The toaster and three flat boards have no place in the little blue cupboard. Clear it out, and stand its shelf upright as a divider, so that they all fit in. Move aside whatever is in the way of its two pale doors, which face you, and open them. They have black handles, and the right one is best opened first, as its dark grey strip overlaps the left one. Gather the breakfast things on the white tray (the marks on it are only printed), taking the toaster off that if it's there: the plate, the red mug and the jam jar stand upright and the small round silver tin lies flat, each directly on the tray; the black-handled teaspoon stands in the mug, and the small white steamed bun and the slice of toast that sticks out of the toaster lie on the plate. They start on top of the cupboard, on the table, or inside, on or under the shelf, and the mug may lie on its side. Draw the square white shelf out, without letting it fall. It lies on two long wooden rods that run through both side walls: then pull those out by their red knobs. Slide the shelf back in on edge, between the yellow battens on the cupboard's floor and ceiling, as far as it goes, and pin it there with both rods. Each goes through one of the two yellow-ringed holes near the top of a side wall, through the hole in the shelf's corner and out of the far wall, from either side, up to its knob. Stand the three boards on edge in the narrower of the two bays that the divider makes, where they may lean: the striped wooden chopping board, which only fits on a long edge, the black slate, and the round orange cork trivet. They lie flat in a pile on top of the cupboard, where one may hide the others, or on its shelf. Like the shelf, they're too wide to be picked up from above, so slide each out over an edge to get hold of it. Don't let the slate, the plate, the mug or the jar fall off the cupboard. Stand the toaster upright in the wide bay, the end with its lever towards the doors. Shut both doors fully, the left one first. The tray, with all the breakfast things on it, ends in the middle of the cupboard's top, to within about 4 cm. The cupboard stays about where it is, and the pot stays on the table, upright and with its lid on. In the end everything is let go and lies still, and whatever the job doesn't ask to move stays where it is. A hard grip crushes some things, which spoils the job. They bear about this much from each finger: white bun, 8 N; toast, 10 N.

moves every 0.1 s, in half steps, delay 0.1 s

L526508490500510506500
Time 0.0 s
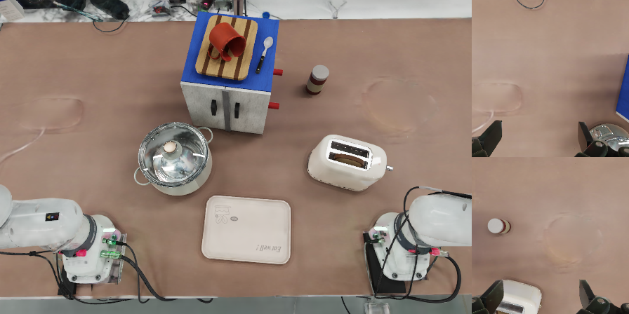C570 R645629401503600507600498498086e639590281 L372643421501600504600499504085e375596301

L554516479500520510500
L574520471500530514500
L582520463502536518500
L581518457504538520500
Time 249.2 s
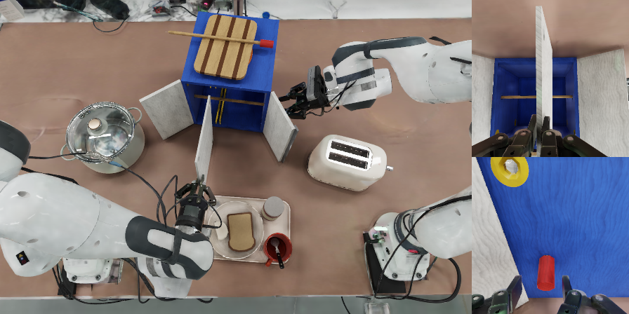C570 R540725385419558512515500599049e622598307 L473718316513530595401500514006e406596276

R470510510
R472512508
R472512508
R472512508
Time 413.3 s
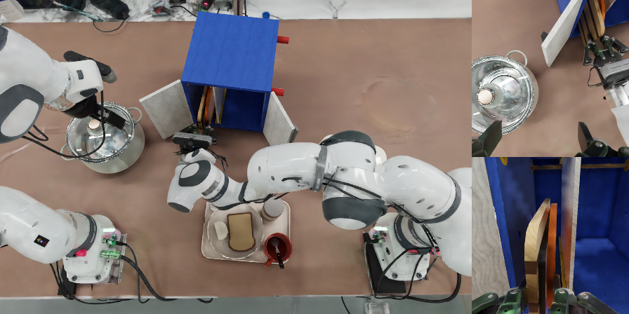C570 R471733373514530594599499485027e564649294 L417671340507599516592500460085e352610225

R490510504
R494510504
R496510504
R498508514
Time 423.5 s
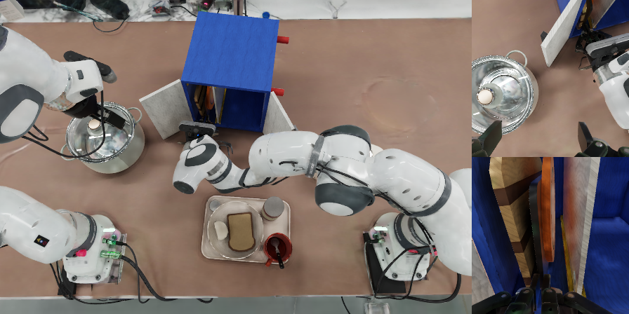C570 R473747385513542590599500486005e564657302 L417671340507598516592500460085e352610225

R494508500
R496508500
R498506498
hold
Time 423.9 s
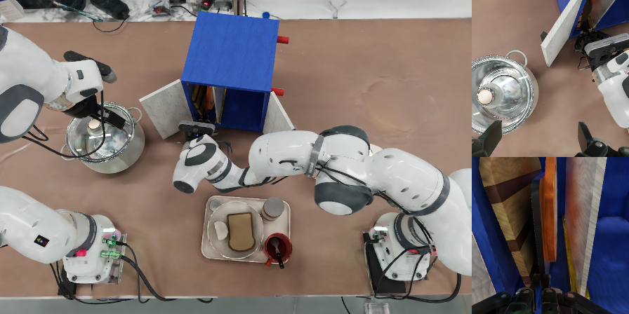C570 R472749385512541590599500486005e564658303 L417671340507598516592500460085e352610225

hold
R502496498
R502494498
R502494498
R502496500
R502496500
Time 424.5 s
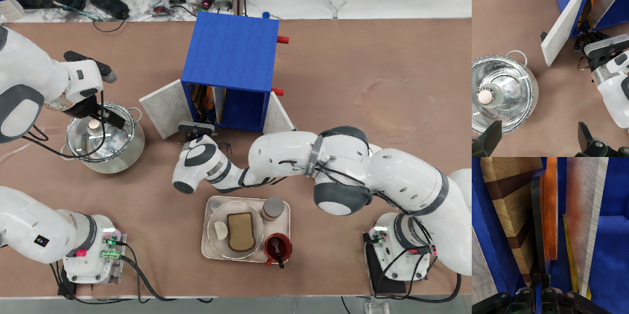C570 R471749385512541590599500486005e564659302 L417671340507598516592500460085e352610225

R504498500
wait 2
R498490470
R495482442
R491472416
R495472426
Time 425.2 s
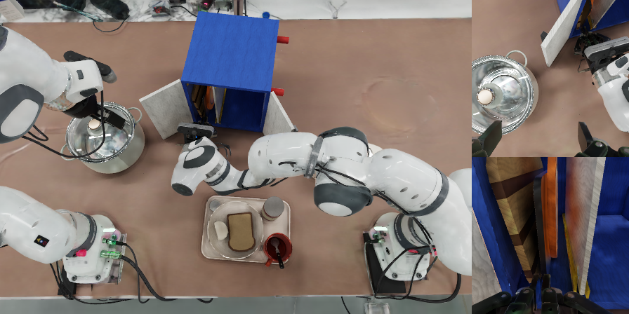C570 R470748381513541590599500486005e564658301 L417671340507598516592500460085e352610225

R517452418496494496495
R541436414488490494514
R577412423478484490500
R605392429472478488500
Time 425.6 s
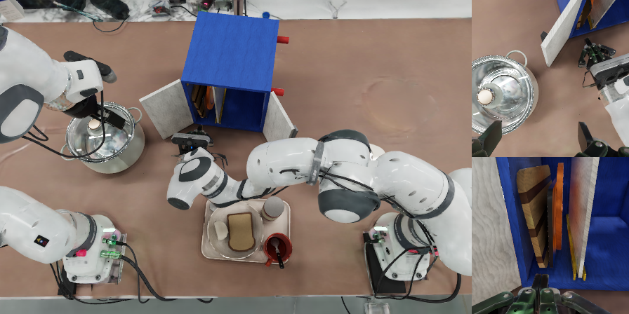C570 R469741369509542590600498491012e566647298 L417671340507598516592500460085e352610225

R629384437464474486494
R619418455470482488486
R629422455468482486486
R633434444466480482500
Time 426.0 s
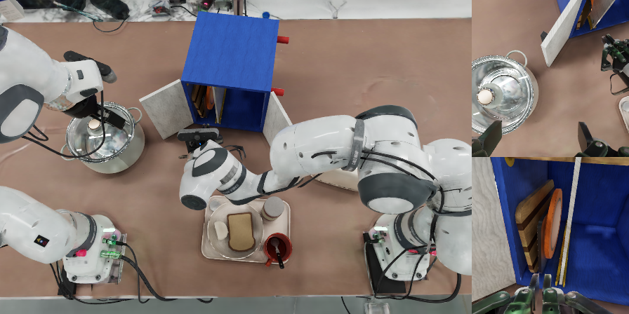C570 R479724363501552585600491504006e579623298 L417671340507598516592500460085e352610225

R639434430462476478500
R635438428466476478522
R631442430470478478522
R619456433474482480522
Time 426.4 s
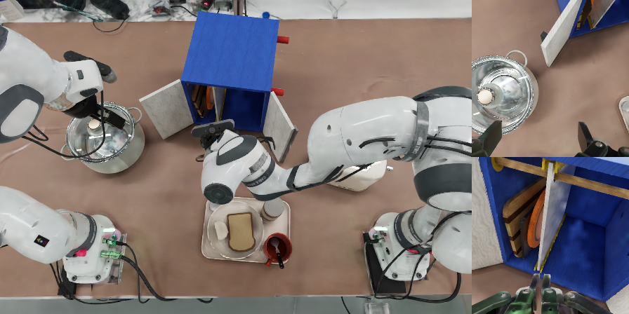C570 R493714355497565576596481520017e594607295 L417671340507598516592500460085e352610225

R613470433474484478511
R607480431476484476500
R595486439478486478500
R593488437478486476500
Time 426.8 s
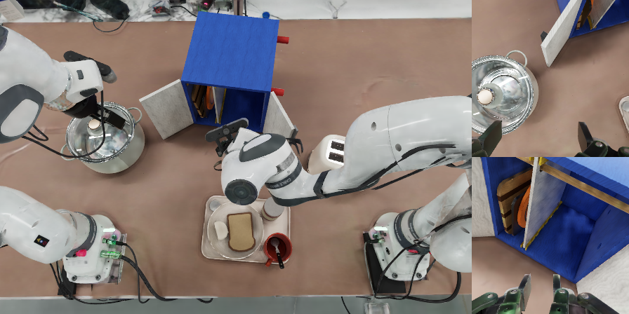C570 R505709346499572569590470532028e606598289 L417671340507598516592500460085e352610225

R595492435478486474500
R585494441480488478500
R589494441482488478500
R593496439480486476500
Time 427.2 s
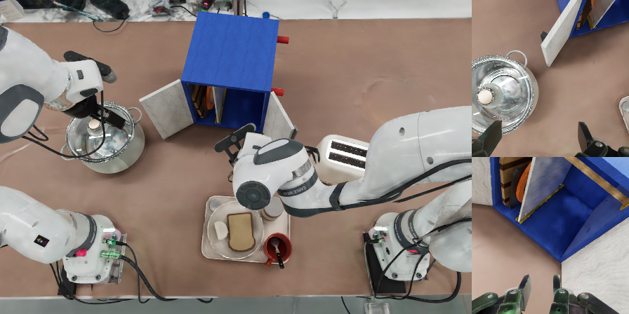C570 R515709338504577564581460543028e614594284 L417671340507598516592500460085e352610225

R587498447482488478500
R593494449482488480500
R601494451480488478500
R597494455482490480500
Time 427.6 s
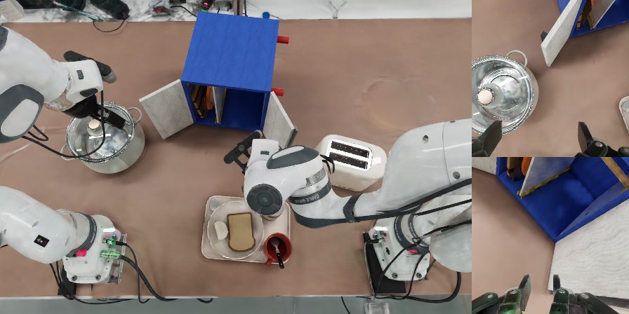C570 R525710331509581558570454554028e620592279 L417671340507598516592500460085e352610225

R602490461480488484500
R606490463476486484500
R606490467476486488500
R608488479474488492500
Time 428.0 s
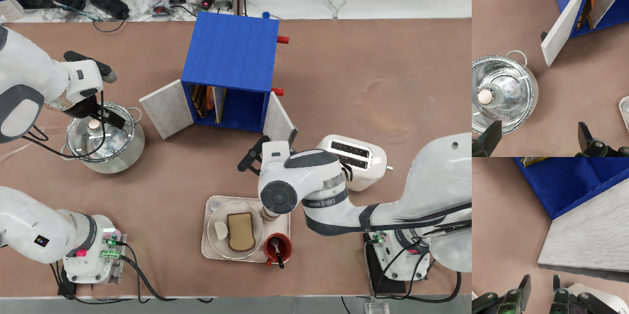C570 R538710326515585551558451565028e629590273 L417671340507598516592500460085e352610225

R610488485472488496500
R610490487470488498500
R608490493468488502500
R604490497466488506500
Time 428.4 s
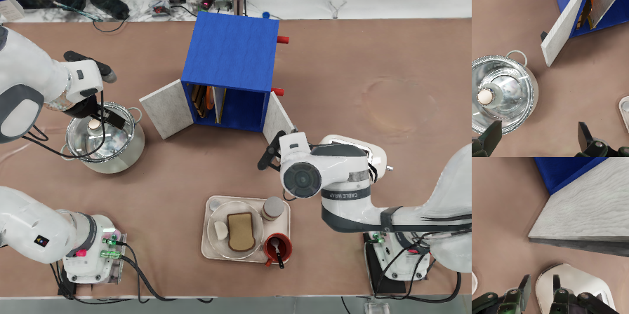C570 R554709327519589541548455575028e640590268 L417671340507598516592500460085e352610225

R602490499466488508500
R574492495474494512500
R570494493474494512500
R572496493470494512500
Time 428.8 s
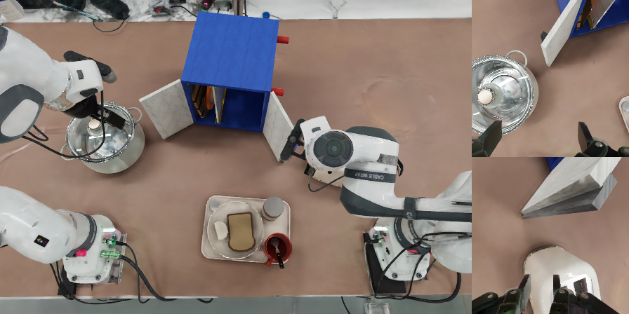C570 R567707330518593531542464583028e652591265 L417671340507598516592500460085e352610225

R582496497466492510500
R566496493472496510500
R566494493472496512500
R568492491470494512500
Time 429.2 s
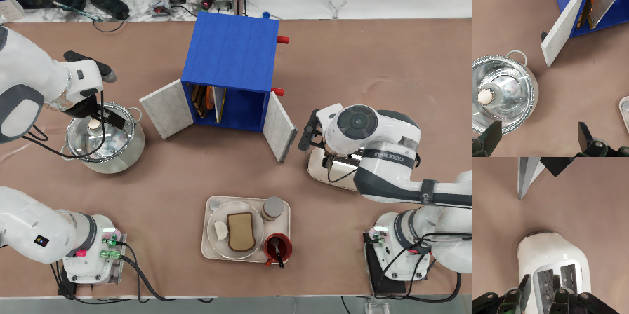C570 R579707334518596521537474589028e660593264 L417671340507598516592500460085e352610225

R580492495466492510500
R560492491472496512500e558522477
R558496491472498512500e550520477
R556500491474498512500
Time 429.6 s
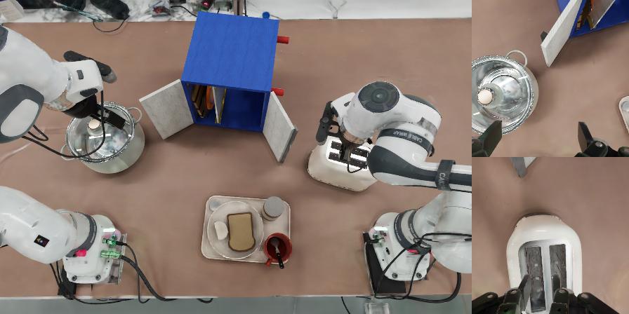C570 R590706336518598509531485594028e666594263 L417671340507598516592500460085e352610225

R556502493474498512500
R548502493476498512500
R530500488482500514500
R514508484488502512500
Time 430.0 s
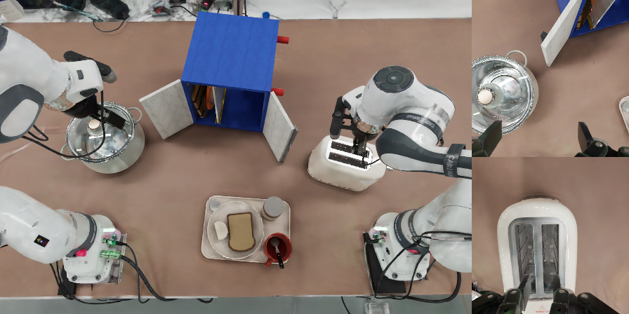C570 R599707338519598501527494596028e667595262 L417671340507598516592500460085e352610225

R502514482492504512500
R498518480494506512500
R496516482494506512500
R494518486496506512500
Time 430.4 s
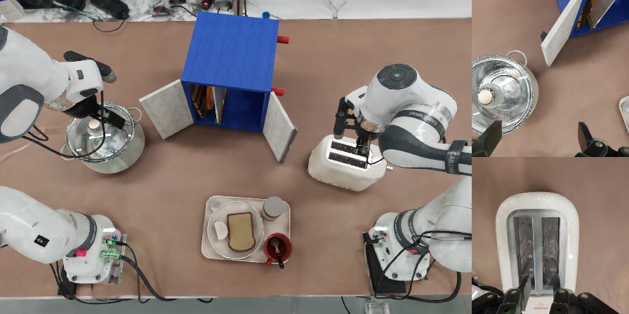C570 R601709337519598499527496596028e668595263 L417671340507598516592500460085e352610225

R494518490496506512500
R492522490496506512500
R494524492496506512500
R494522494496506512500
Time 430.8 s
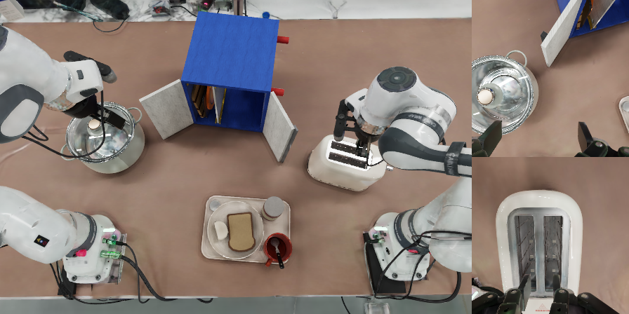C570 R601711337518598498527497596028e668595263 L417671340507598516592500460085e352610225

R494518496496506510500
R492514496498506510500
R492510498498506510500
R492510498498506510500
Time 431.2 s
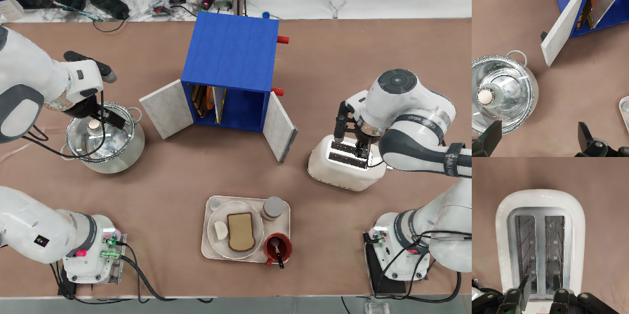C570 R601712336517598498527497596028e668595263 L417671340507598516592500460085e352610225

R492508498498506508500
R492508498498506508500
R494506496496506508500
R494504494496504506500
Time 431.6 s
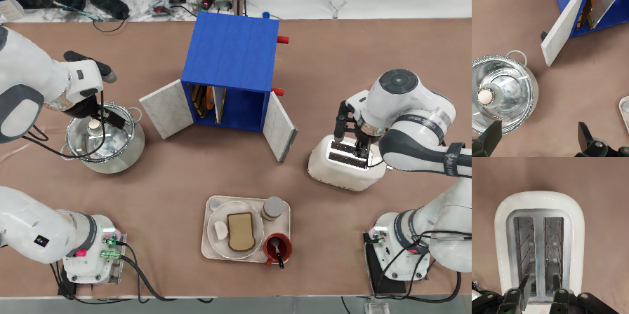C570 R601713337515599498528498596028e668595263 L417671340507598516592500460085e352610225

R494502494498504504500
R494500494
R496498496
R498498496
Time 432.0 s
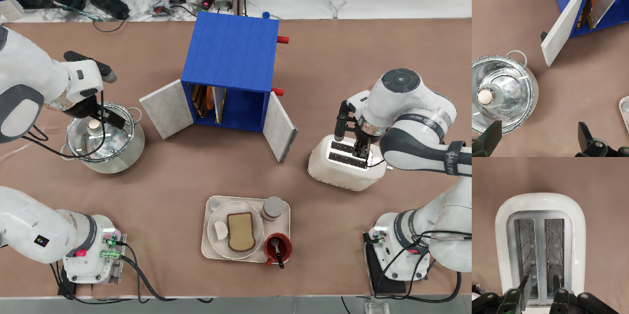C570 R600713336514599497530499596028e668595263 L417671340507598516592500460085e352610225

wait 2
R500508496
R500516494
R500522494
R502520496
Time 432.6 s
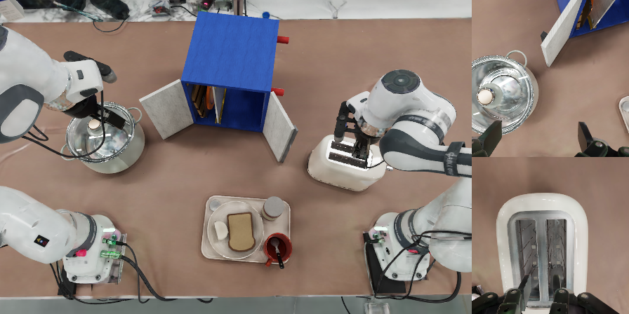C570 R600715335513599496529500596028e668595263 L417671340507598516592500460085e352610225

R502518498
R504520500
R504522502
R504524502
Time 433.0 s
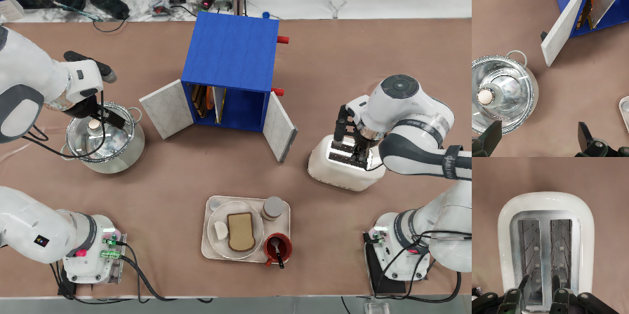C570 R600717334512599497529500596028e668595263 L417671340507598516592500460085e352610225

R506522504
R506516506
R506510508
R504508508
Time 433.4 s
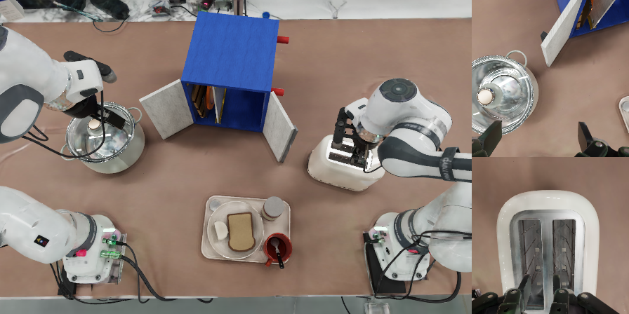C570 R600719334512599496529500596028e667595264 L417671340507598516592500460085e352610225

R504506508
R504504508
R504504508
R504500508
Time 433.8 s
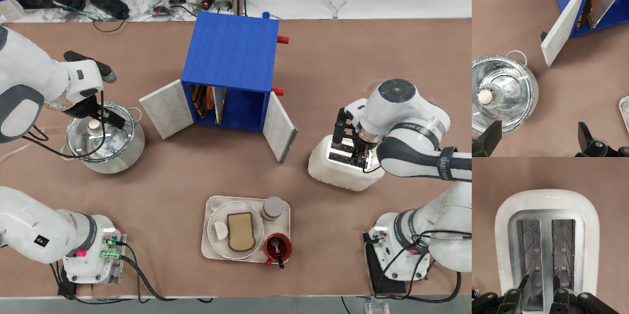C570 R600720334513599496529500596028e666594264 L417671340507598516592500460085e352610225

R502498508
R502496508
R502496508
R502496506
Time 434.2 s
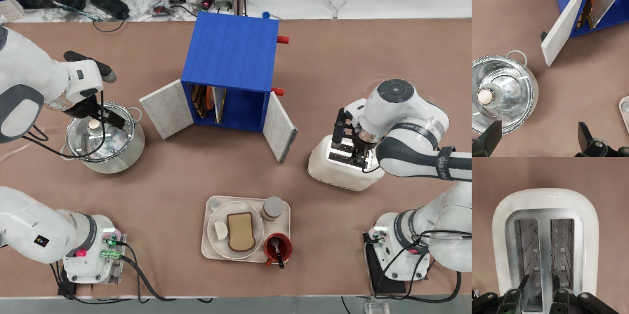C570 R601720334513599497530499595028e666594264 L417671340507598516592500460085e352610225

hold
hold
hold
hold
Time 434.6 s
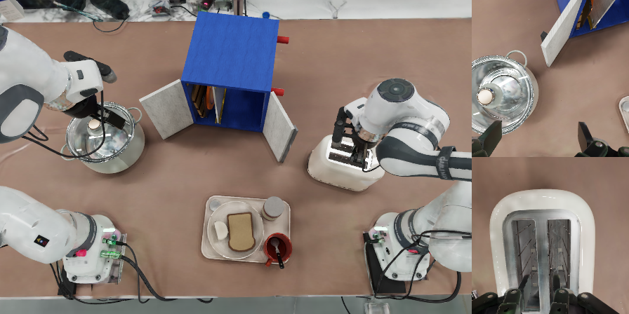C570 R601720335514599497530499595028e666594265 L417671340507598516592500460085e352610225

R502508496
R502518496
R504526496
R502532496
R502528494
R502528492
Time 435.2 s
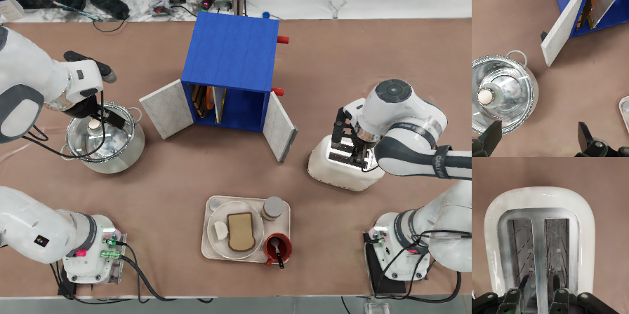C570 R601722336515599497530499595028e664593266 L417671340507598516592500460085e352610225

R502528490
R502526490
R502526490
R502526490
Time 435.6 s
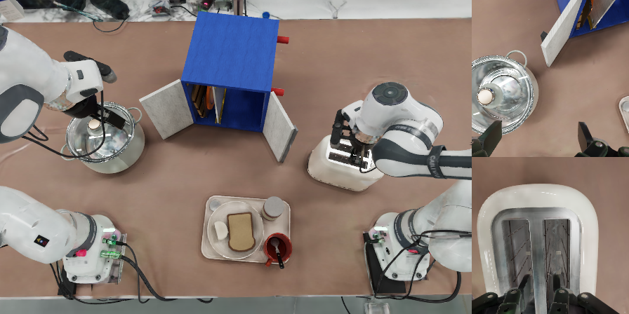C570 R602725335515599496530499596028e662592268 L417671340507598516592500460085e352610225

R502528490
R502522490
R502516492
R502512492
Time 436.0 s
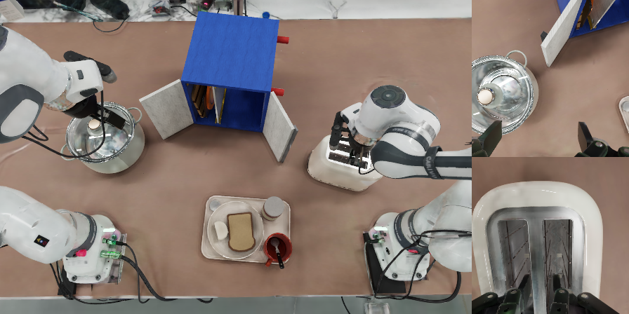C570 R602728335515599496530499596028e660592269 L417671340507598516592500460085e352610225

R500508492
R500508492
R500506492
R502506492
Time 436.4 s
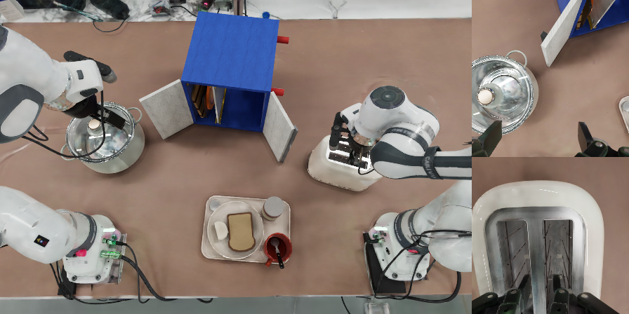C570 R602728335515599496530499596028e660592270 L417671340507598516592500460085e352610225

R502504494
R502500496
hold
R500496500
